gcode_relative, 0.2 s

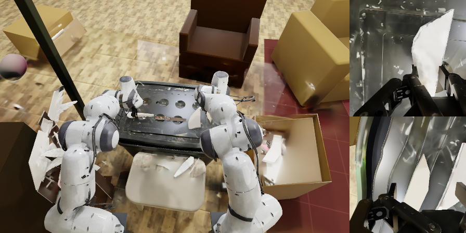R 674 -289 94, 0 0 -100, -15 99 0, 88. L 689 227 50, 0 -1 -100, 100 0 0, 34. Camera -95 -40 1177, 56 0 -83, -1 -100 -1

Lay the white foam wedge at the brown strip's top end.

T1 G91 G1 X8.1 Y1.6 Z-6.4 A0.0 B-0.3 C-4.2 S87.7
T2 G91 G1 X6.9 Y2.2 Z-14.7 A0.4 B-0.3 C-0.5 S0.4
